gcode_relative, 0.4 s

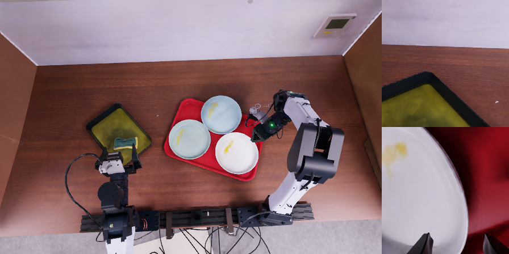R 304 -259 60, -19 35 -92, 47 -79 -39, 32. L 245 272 183, 99 10 -10, 10 -100 -1, 96. Camera 29 26 908, 37 -1 -93, -4 -100 0

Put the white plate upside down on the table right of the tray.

T1 G91 G1 X-2.4 Y1.2 Z-19.7 A0.1 B0.4 C0.2 S26.7
